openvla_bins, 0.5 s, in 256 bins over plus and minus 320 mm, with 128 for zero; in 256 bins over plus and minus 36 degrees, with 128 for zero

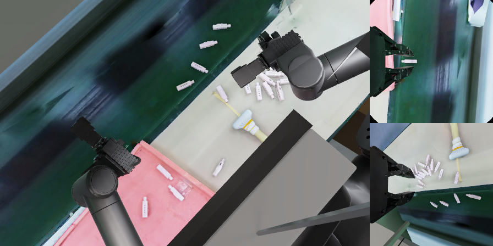R 233 -211 1279, 8 -17 98, -58 -81 -9, 49. L -227 87 1326, -27 3 96, 63 -75 20, 36. Camera 1331, 0 -27 -96

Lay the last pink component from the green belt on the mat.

128 128 128 128 128 128 119 128 129 133 128 127 128 0
